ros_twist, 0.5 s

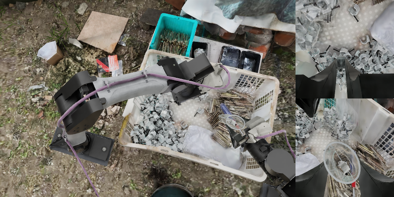R 196 -114 405, 65 71 -27, 74 -68 1, 46. L 242 60 362, 5 -28 -96, -85 -52 11, 13. Camera 58 16 1224, 17 18 -97, 27 -95 -13

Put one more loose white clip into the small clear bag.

right_twist: {linear: {x: 0.000, y: 0.000, z: 0.000}, angular: {x: 0.00, y: 0.00, z: 0.00}}
right_gripper: {position: 0.045}
left_twist: {linear: {x: -0.027, y: -0.046, z: 0.061}, angular: {x: 0.07, y: 0.46, z: 0.86}}
left_gripper: {position: 0.009}
